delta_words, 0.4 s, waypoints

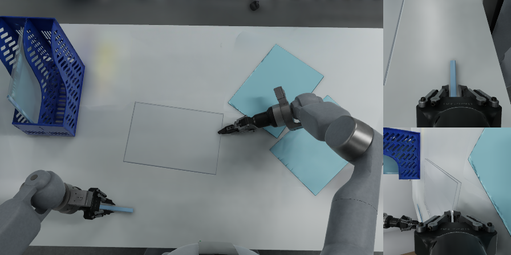R 99 1239 368, -91 39 -16, 38 92 7, 5. L -251 1230 112, 42 91 -5, -11 0 -99, 21. Camera 1249, 0 96 30, 100 0 0

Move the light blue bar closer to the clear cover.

R right 0 close 5 L tipaway 0 close 21
